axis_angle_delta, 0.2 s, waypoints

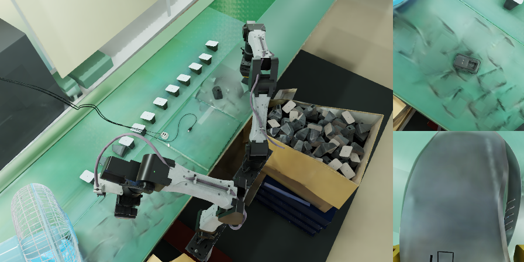R 251 -538 113, -3 -10 -99, -31 95 -9, 64. L 244 288 312, 42 22 -88, 56 -83 6, 93. Camera -103 396 1167, 30 -42 -86, -82 -57 0

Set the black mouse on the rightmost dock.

right position: 0.7 -0.7 -1.7; rotation: 0.18 -0.86 0.47 2.8; gripper: 5.8
left position: 0.0 0.0 0.1; rotation: -0.54 0.20 -0.82 0.8; gripper: 9.4
